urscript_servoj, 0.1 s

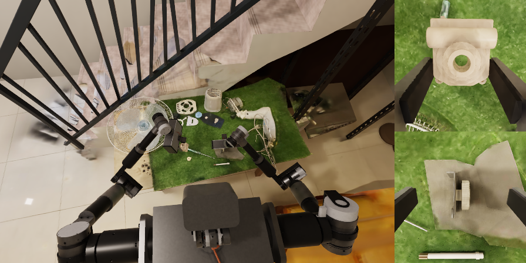R joints 134 -84 -128 -98 19 112 42, 472 -145 94, 37 -1 -93, -1 -100 1, 67. L joints -123 -94 137 -101 -38 113 39, 462 91 147, -6 -25 -97, -97 23 0, 39. Camera -5 19 1209, 46 -2 -89, -8 -100 -2
servoj([2.3365, -1.4637, -2.2347, -1.7128, 0.3312, 1.9474, 0.7300]) # right
rq_move(46) # right
servoj([-2.1524, -1.6440, 2.3914, -1.7571, -0.6563, 1.9736, 0.6850]) # left
rq_move(133) # left

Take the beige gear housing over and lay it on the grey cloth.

rq_move(44) # right
servoj([-2.1576, -1.6455, 2.3967, -1.7561, -0.6559, 1.9717, 0.6964]) # left
rq_move(155) # left
